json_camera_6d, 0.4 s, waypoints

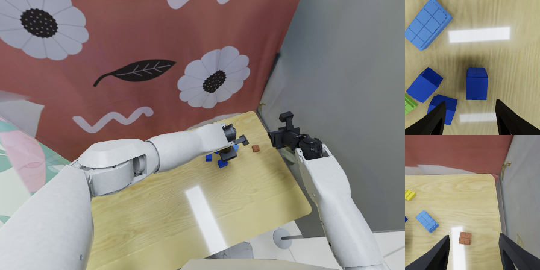R 308 -13 851, -23 -31 92, 95 -27 14, 50. L 106 94 941, 8 45 89, 36 82 -45, 51. Base. Head 0 61. Camera 962, 0 -49 -87
{"right": {"position": [0.308, -0.013, 0.851], "rotation": [-0.207, -0.910, -0.359, 0.951, -0.273, 0.145], "gripper": 0.050}, "left": {"position": [0.106, 0.094, 0.941], "rotation": [0.929, -0.357, 0.095, 0.360, 0.816, -0.452], "gripper": 0.051}, "base": [0.000, 0.000, 0.000], "head": [0.000, 1.060]}

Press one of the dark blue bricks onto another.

{"right": {"position": [0.308, -0.013, 0.851], "rotation": [-0.206, -0.910, -0.359, 0.951, -0.272, 0.146], "gripper": 0.051}, "left": {"position": [0.108, 0.135, 1.003], "rotation": [0.939, -0.335, 0.079, 0.333, 0.827, -0.453], "gripper": 0.052}, "base": [0.000, 0.000, 0.000], "head": [0.000, 1.060]}
